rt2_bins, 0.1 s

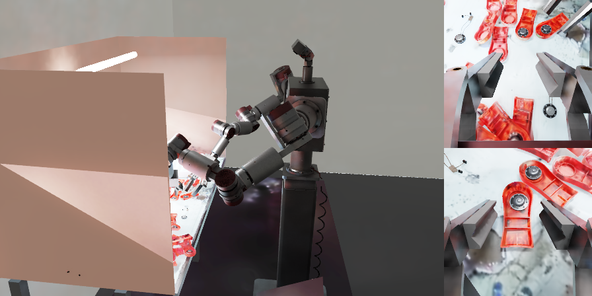R 465 119 25, 49 50 -72, 72 -69 1, 51. L 517 278 94, 16 -65 -74, -97 -24 0, 41. Camera 79 1766 863, 13 -93 -34, -99 -14 0

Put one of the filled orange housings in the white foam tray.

0 128 128 127 128 127 127 181 128 128 128 128 128 128 126
